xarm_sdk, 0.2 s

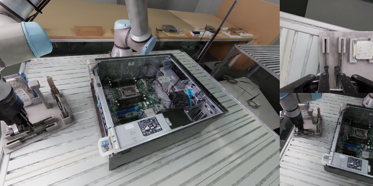R 434 -468 56, 0 1 -100, -97 -24 0, 16. Camera 727 -264 500, -57 38 -73, 39 91 18
arm.set_servo_cartesian([433.7, -468.0, 55.8, -179.8, 0.3, -75.9])
arm.set_gripper_position(147)

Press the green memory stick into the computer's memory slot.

arm.set_servo_cartesian([424.1, -470.1, 58.7, -179.8, 0.3, -75.9])
